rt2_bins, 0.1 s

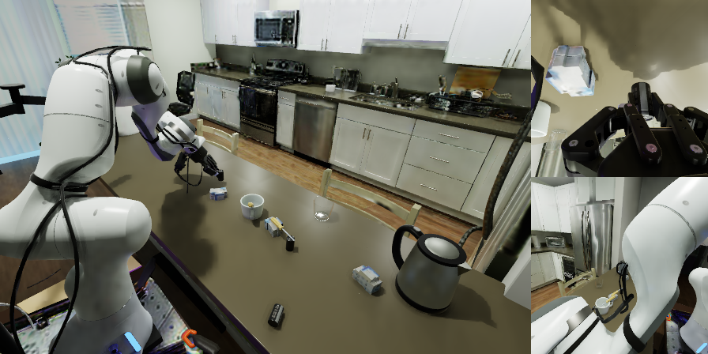R 568 372 59, 49 -36 -79, 61 79 2, 28. Camera -17 -497 628, 62 61 -49, 71 -71 2

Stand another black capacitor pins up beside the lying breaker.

0 128 128 127 128 128 128 255
